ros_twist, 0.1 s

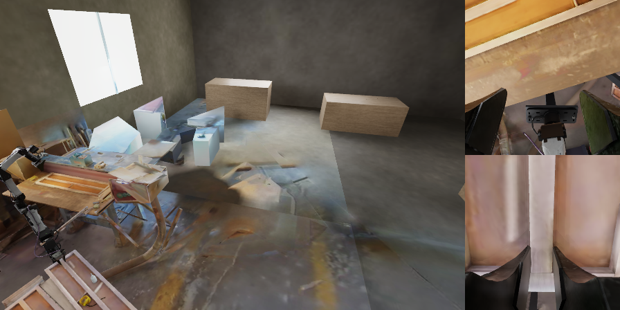R -35 -744 -6, 1 -56 -83, -100 -2 0, 24. L 274 272 300, 45 -2 -89, 0 -100 2, 87. Camera -186 -2428 1556, 71 50 -50, 58 -82 0

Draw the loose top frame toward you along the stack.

right_twist: {linear: {x: 0.000, y: 0.133, z: -0.006}, angular: {x: 0.00, y: 0.00, z: 0.00}}
right_gripper: {position: 0.008}
left_twist: {linear: {x: 0.000, y: 0.000, z: 0.000}, angular: {x: 0.00, y: 0.00, z: 0.00}}
left_gripper: {position: 0.087}
